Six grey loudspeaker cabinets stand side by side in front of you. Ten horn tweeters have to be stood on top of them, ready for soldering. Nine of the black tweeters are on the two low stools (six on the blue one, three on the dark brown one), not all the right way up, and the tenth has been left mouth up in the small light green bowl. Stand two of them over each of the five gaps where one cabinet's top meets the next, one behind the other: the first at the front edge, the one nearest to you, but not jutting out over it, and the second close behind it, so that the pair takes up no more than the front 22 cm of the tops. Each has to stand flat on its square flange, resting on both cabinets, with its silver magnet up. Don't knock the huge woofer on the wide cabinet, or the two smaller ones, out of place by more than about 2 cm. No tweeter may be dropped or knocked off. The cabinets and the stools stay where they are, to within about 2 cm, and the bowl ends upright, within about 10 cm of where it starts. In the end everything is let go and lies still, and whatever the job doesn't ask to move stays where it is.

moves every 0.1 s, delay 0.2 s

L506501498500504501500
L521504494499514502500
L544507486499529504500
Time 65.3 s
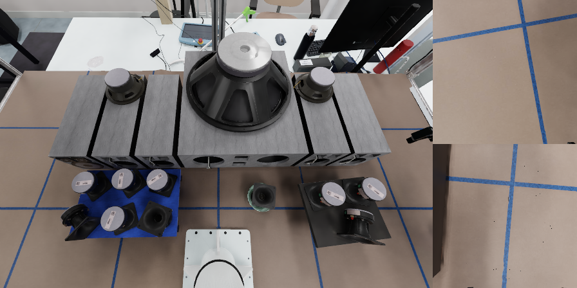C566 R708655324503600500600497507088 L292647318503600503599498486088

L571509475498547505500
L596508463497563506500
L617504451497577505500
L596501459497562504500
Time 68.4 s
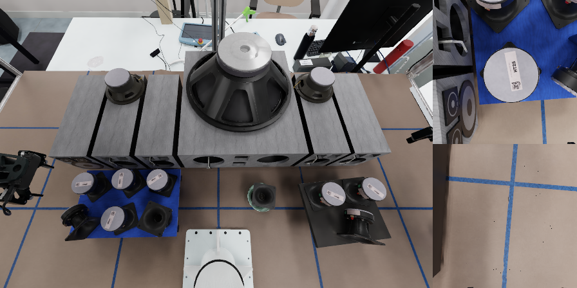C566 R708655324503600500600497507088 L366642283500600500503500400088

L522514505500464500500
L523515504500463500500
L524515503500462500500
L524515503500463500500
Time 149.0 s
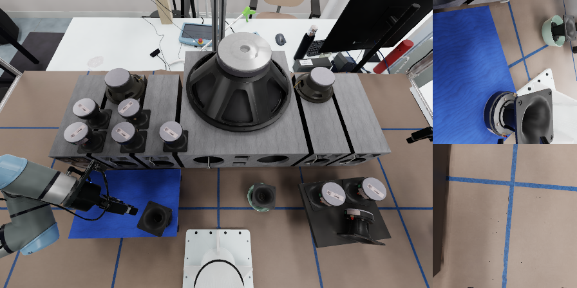C566 R708655324503600500600497507088 L437648260566571476567429476040

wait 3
L504504498
L508508497
L512512495
L516515495
L517516494
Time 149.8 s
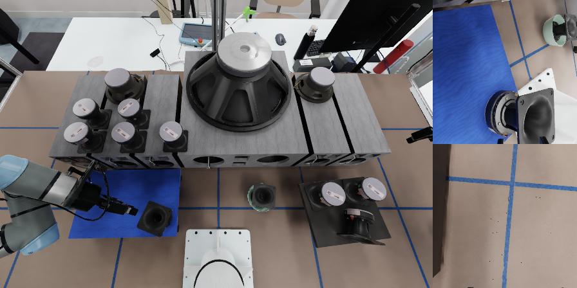C566 R708655324503600500600497507088 L437649259566571476567429476040

L516515494
L515514495
L515514495
L515514495
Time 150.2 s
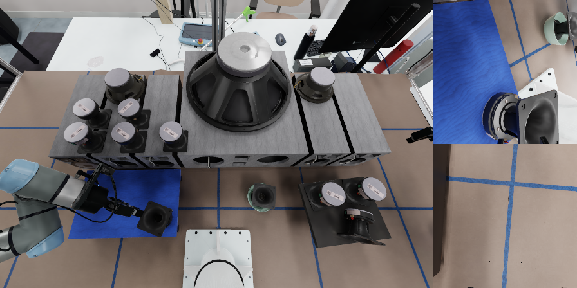C566 R708655324503600500600497507088 L441653258566571476567429476040

L514514495
L514513495
L512512496
L511510496
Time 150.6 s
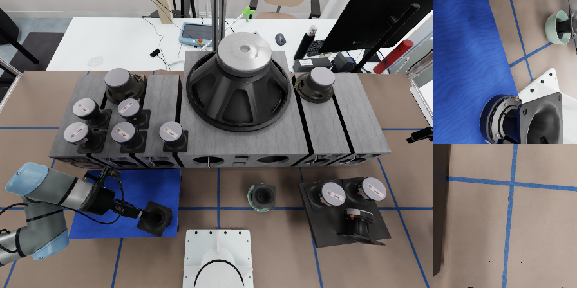C566 R708655324503600500600497507088 L444656257566571476567429476040

L509508497
L507506498
L506504498
L504503499
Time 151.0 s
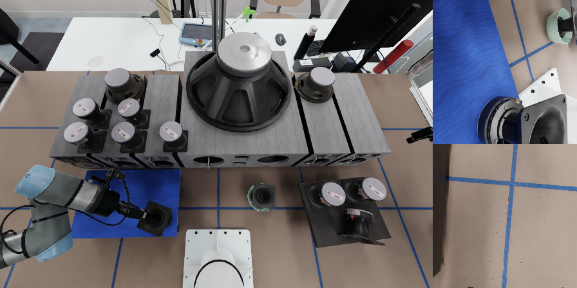C566 R708655324503600500600497507088 L446659256566571476567429476040

L503502499500500500460
L502501499500500500460
L502501499500500500460
hold
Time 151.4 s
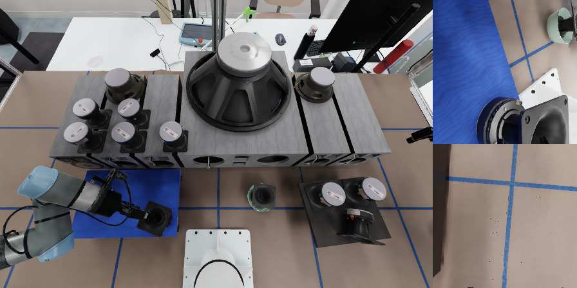C566 R708655324503600500600497507088 L447659256566571476567429476039

L501500500500500500476
L501500500500500500489
L500500500500500500489
L500500500500500500489
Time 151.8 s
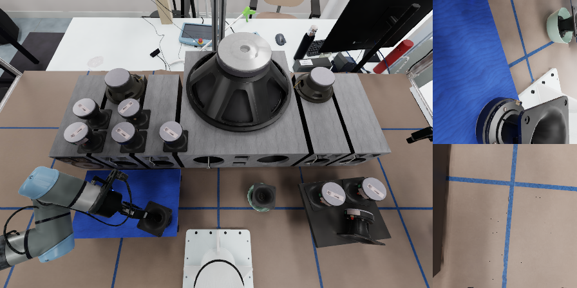C566 R708655324503600500600497507088 L447659256566571476567429476011

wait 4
L500483500
L500467500
L500450500
L500438500
L500433501507495501490
L500431502513490503490
L499446502528507499490
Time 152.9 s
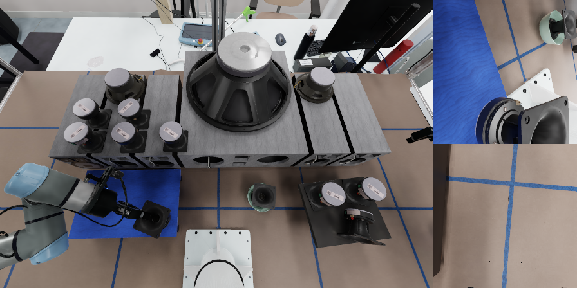C566 R708655324503600500600497507088 L447648256566571476567430476011

L499462501541527495490
L499477501551546492490
L500487500558559491490
L500493500561566490490
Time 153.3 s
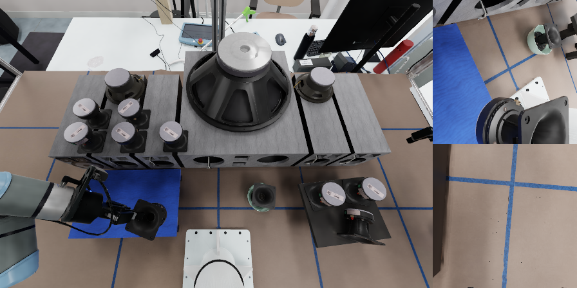C566 R708655324503600500600497507088 L447637256566574487565435460011

L500495500563570490490
L500497500565572490490
L500497500567575490490
L501497500553560492490
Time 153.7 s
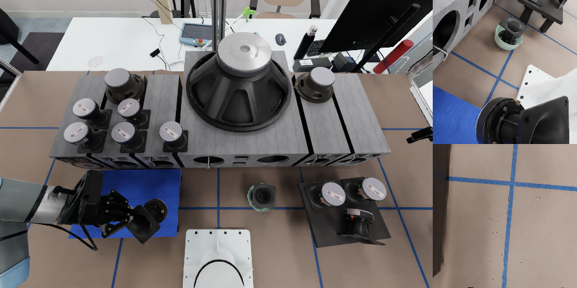C566 R708655324503600500600497507088 L447635256566575489528463411011

L501497500540544494490
L501497499526530496490
L500497499515516497490
L500497499507508498490
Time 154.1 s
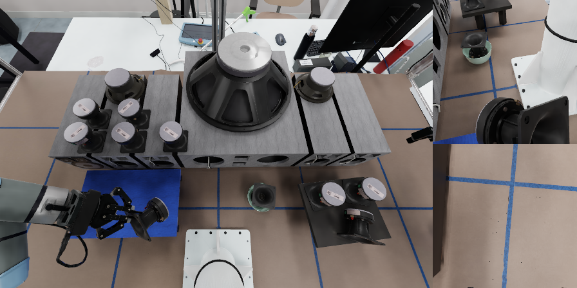C566 R708655324503600500600497507088 L447635256566575490480504402011

L500497500503504499490
L501497500
L500497500
L500498500
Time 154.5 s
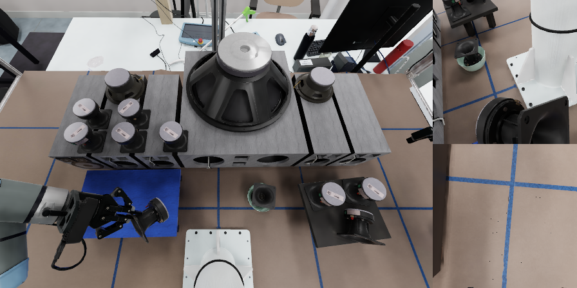C566 R708655324503600500600497507088 L447635256566574490471513405011

hold
hold
hold
hold
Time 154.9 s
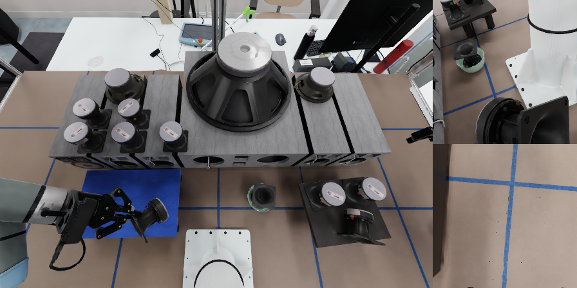C566 R708655324503600500600497507088 L447635256566574489470513406011

hold
L501502501502500500490
L502508504507502500490
L503516508514505500490
L503524513522508501490
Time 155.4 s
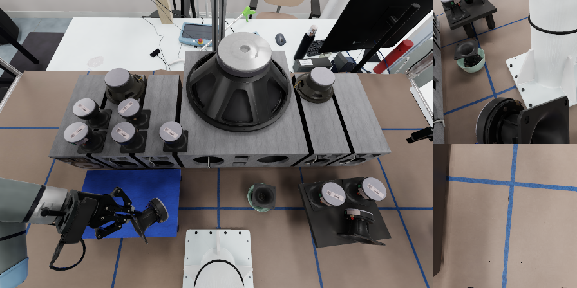C566 R708655324503600500600497507088 L447635256566574490470513405011

L502533517530512502490
L501539520536515504490
L499541520541517506490
L497541520544518508490
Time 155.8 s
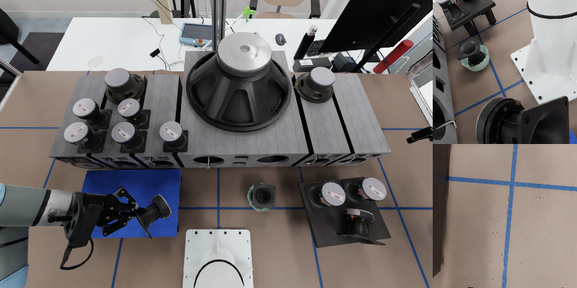C566 R708655324503600500600497507088 L448639259566575498465528411011

L494538518545519510490
L492533516543518511490
L490528513539517512490
L490522510533515511490
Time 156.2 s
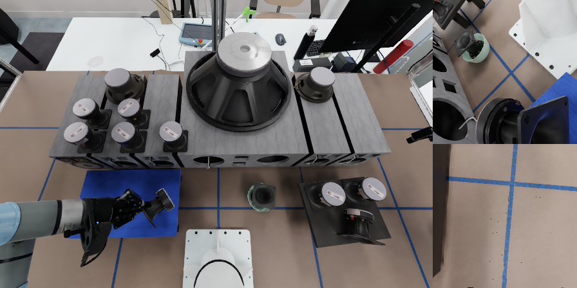C566 R708655324503600500600497507088 L448649264563576516451554432011

L491516507525511509490
L494510505516507506490
L496506503509504504490
L497504501505502502490
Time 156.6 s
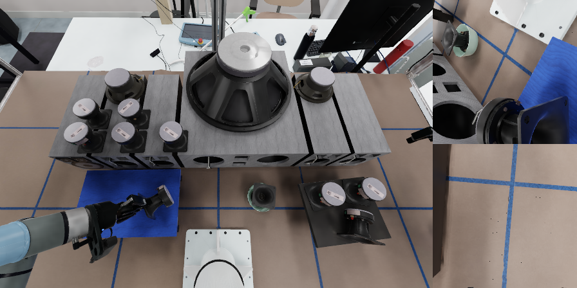C566 R708655324503600500600497507088 L447654267560574530439566456011

L498503500502501502490
L498502500
L498502500
L498501500
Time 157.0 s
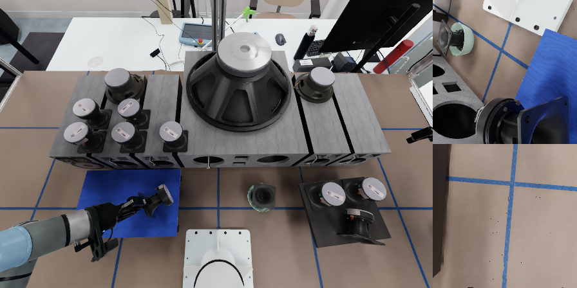C566 R708655324503600500600497507088 L446655267559574533437567461011

hold
hold
hold
hold
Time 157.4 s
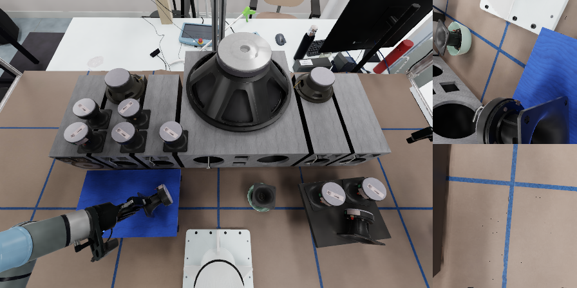C566 R708655324503600500600497507088 L445656267558575533436567462011

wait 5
L501504500
L501507500
L501509500
L500510500
L500509500
L500508500
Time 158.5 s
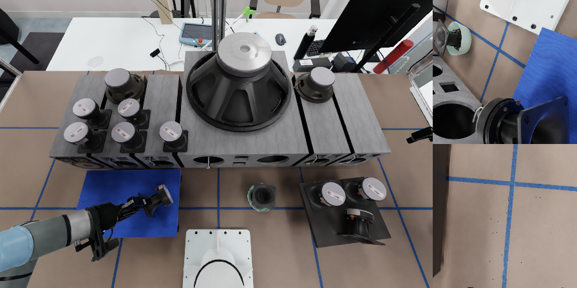C566 R708655324503600500600497507088 L446657267558575533436567461011

L500507500
L500506500
L500504500500500500529
L500503500500500500529
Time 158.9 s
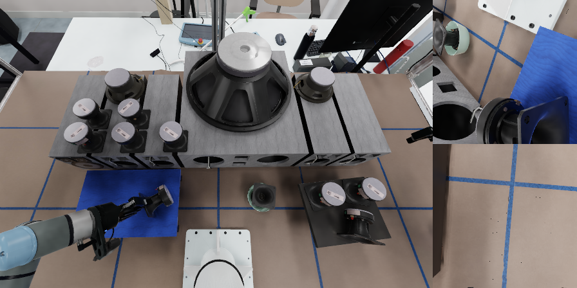C566 R708655324503600500600497507088 L446658267558575533436567461011

L500502500500500500529
L500502500500500500529
L500502499500500501518
L500502499
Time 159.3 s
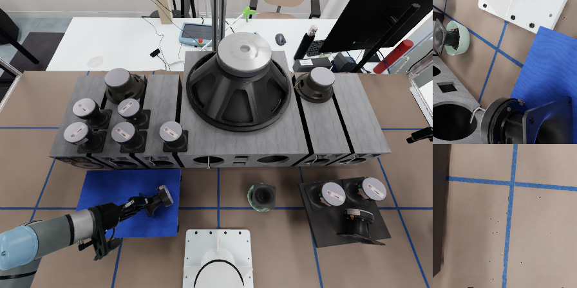C566 R708655324503600500600497507088 L446658267558574533437567461030

hold
hold
hold
hold
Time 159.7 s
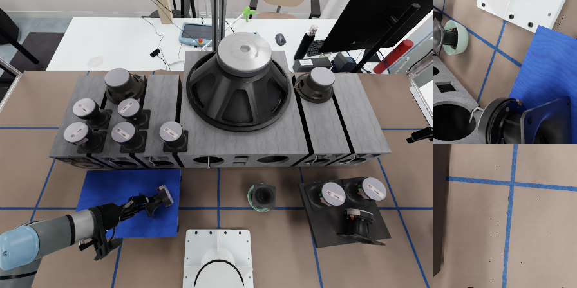C566 R708655324503600500600497507088 L446659267558575533436566461040

hold
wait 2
L486483493
L473467485
L473453492496499507500
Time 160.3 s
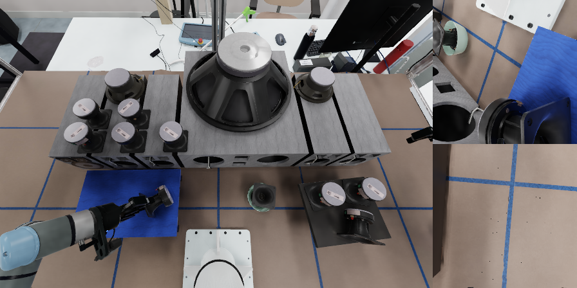C566 R708655324503600500600497507088 L446659267558575533436566461040

L477444502493498515500
L485440516490497522500
L490438528488497526500
L492436537487496529500
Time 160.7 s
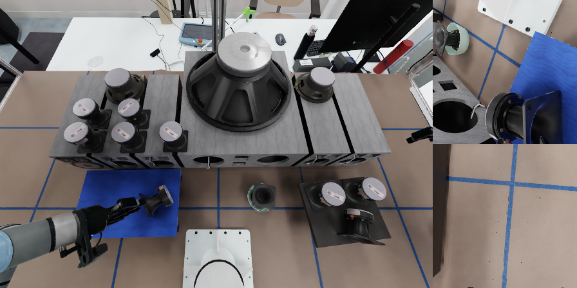C566 R708655324503600500600497507088 L441649265554578531433562460040

L492435542486496530500
L492433547486496530540
L492433550486496530540
L493444542488497525540
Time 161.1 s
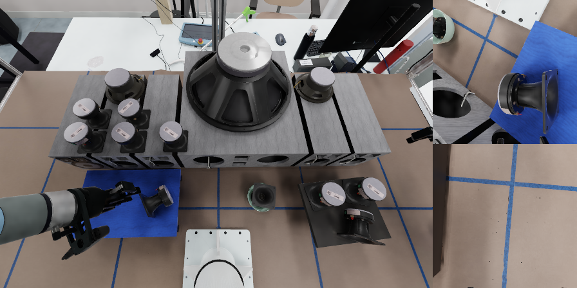C566 R708655324503600500600497507088 L440634274531592523421539452040

L494455532491497519540
L495466522493498513531
L496477513496498507516
L497487506498499504507
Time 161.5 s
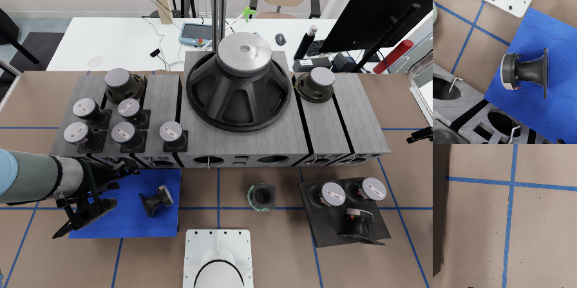C566 R708655324503600500600497507088 L439624282515597517417522449076

L498494503499499502507
L499497502
hold
hold
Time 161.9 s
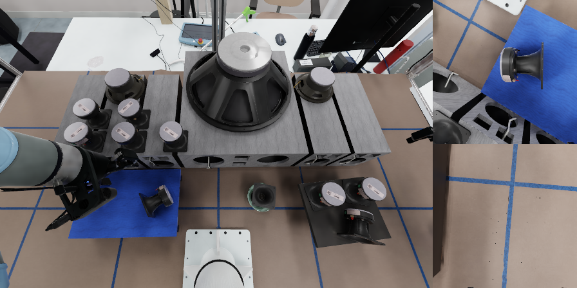C566 R708655324503600500600497507088 L438620285510598515417516447087

hold
hold
hold
hold
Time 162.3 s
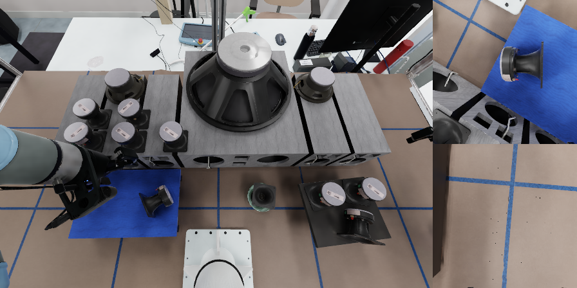C566 R708655324503600500600497507088 L438620285510598515417516447087

L500504500500501500500
L501510502499503502500
L503519504498507505500
L505530506497511509500
L508541508495515513500
L510552509493519517500
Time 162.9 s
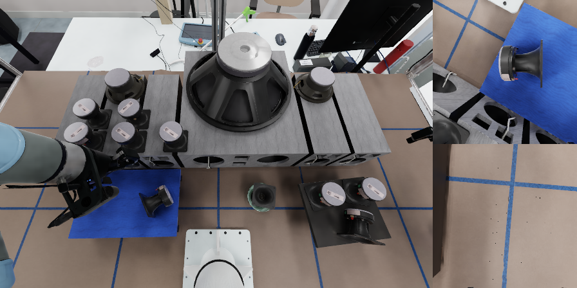C566 R708655324503600500600497507088 L438622286508599514415514449087

L512560510491523520500
L514565510488527522500
L517568508485531524500
L519567506482533525500
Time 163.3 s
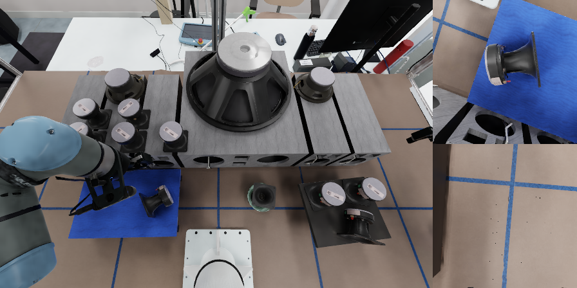C566 R708655324503600500600497507088 L441636288495600508407498464087

L521565502479535526500
L523560498476537526500
L525553495473537526500
L526544491470537526500
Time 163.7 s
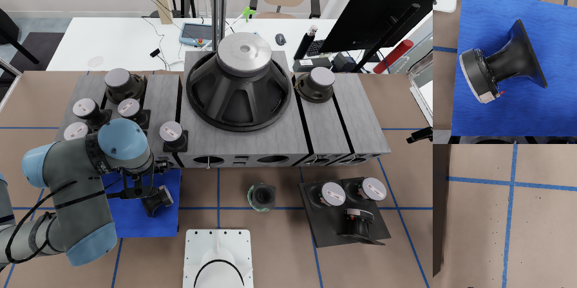C566 R708655324503600500600497507088 L445652290474597497404474493087

L528535488468536525500
L529525484466535523500
L530516482464533521500
L530507480464530520500
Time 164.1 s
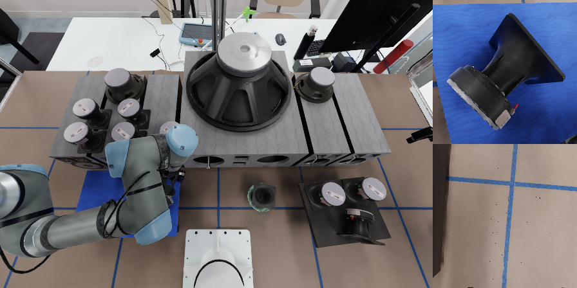C566 R708655324503600500600497507088 L450662288454588487413458526087

L530499479464527518500
L529492478465524516500
L527487479467521514500
L525484480470518512500
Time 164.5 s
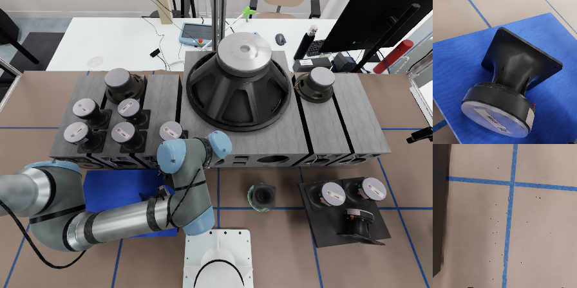C566 R708655324503600500600497507088 L458665283433571477434458562087

L522484482474514510500
L518485485479511508500
L513488489485508506500
L509492493491505504500
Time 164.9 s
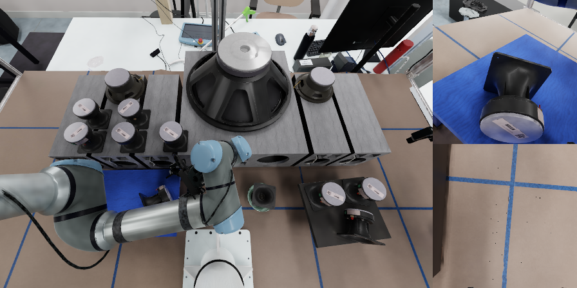C566 R708655324503600500600497507088 L463662279424558472447468578087

L506495496495503502500
L503497497497501501500
L502498498
L502498498
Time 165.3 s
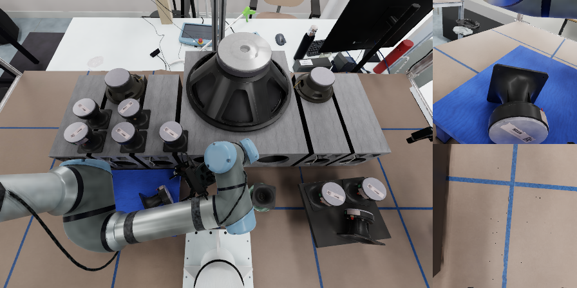C566 R708655324503600500600497507088 L465660277420552471452473584087

L501499499
hold
hold
hold
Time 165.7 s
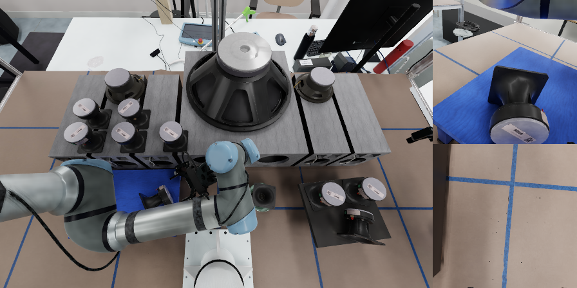C566 R708655324503600500600497507088 L466660277420552470452474584087

hold
L495503498
L491507497
L486510495
L482513494501501500500
L481514493
L484511495
L486509496
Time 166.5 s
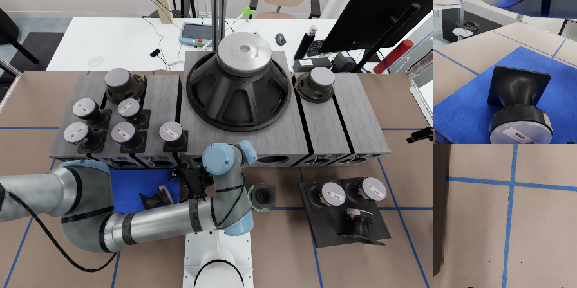C566 R708655324503600500600497507088 L463662276420552471452474584087

L487508496
L488508496
L487508496
L488508496
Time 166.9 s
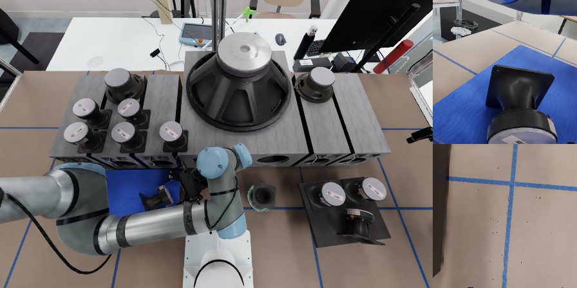C566 R708655324503600500600497507088 L460664275420552471453474584087

L488508496
L489507497
L489507497
L490506497
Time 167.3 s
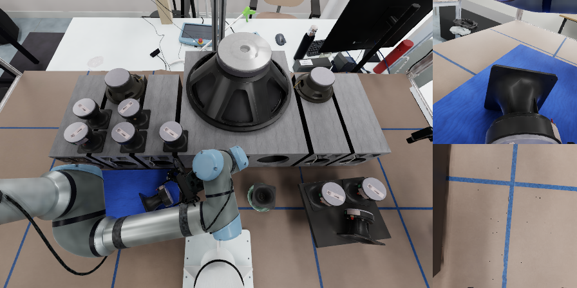C566 R708655324503600500600497507088 L457665274420552471453474584087

L490506497
L490506497
L491506497
L492505497
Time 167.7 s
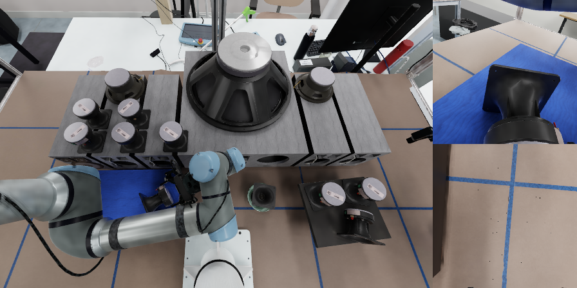C566 R708655324503600500600497507088 L455667273420552471453474584087

L492505498
L494504498
L495503499
L497502499500500500460
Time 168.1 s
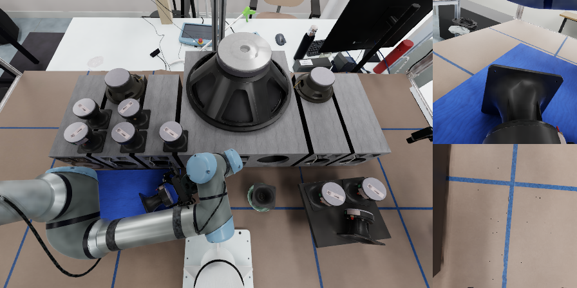C566 R708655324503600500600497507088 L453668272420552471453474584087

L498501500500500500460
L499501500500500500460
hold
L500500500500500500460
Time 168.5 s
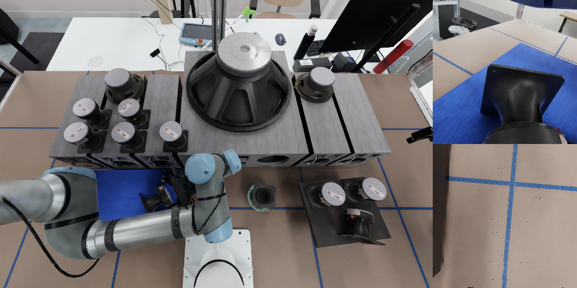C566 R708655324503600500600497507088 L452669272420552471453474584081

L500500500500500500460
L500500500500500500460
hold
hold
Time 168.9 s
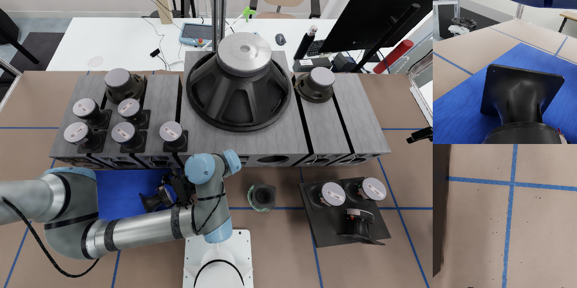C566 R708655324503600500600497507088 L452669272420553471453474584081

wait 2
L500485507
L500469515
L500453524
L501442532
L501437537505505495490
L501435540509509490490
L501435543514513486490
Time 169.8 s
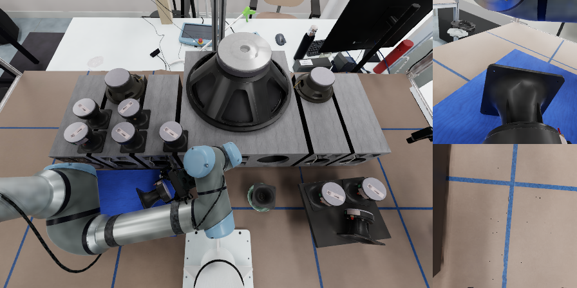C566 R708655324503600500600497507088 L452658278420553472453474584081

L501434546517516483490
L501434549519518481490
L501434551520518480490
L501434553520519480490
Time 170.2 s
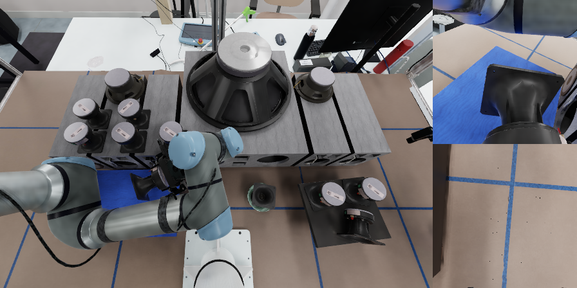C566 R708655324503600500600497507088 L452643288425564487459470586081

L501434555520519480490
L501434557520519480490
L501433558520519480490
L501433560520519480490
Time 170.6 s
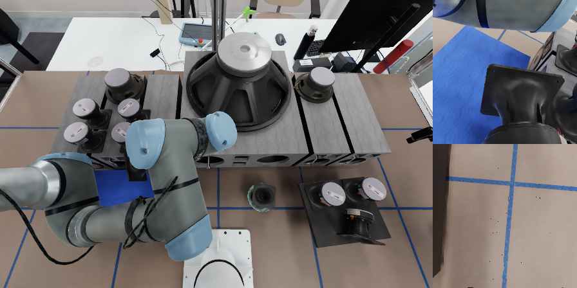C566 R708655324503600500600497507088 L453629299435576507466463587081

L501433561520518480490
L501448547516514485490
L500464533511509490490
L500478519507505495490
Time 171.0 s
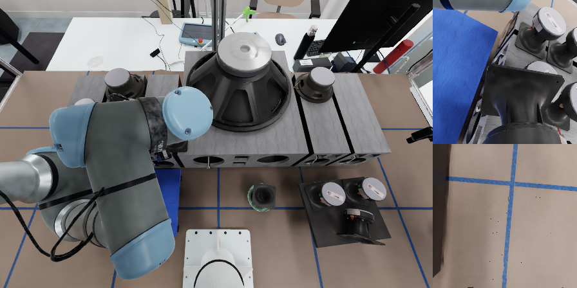C566 R708655324503600500600497507088 L453612314454583531473454584081

L500488510504503497490
L500493506
L500496504
L500497503
